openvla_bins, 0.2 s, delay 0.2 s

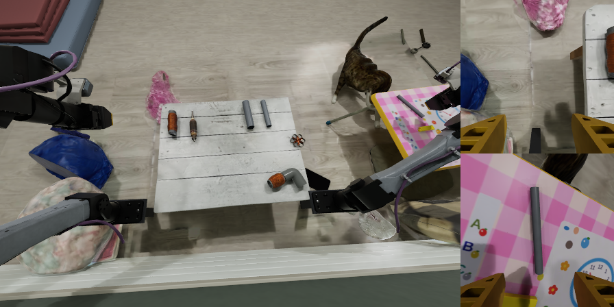R 809 -216 646, 10 -8 99, 82 -56 -13, 52. L -395 -98 488, -5 -6 100, 100 -4 5, 50. Camera 615, 2 -34 -94

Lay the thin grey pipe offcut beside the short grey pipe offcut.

128 128 129 128 129 128 146 128 128 128 128 128 128 139
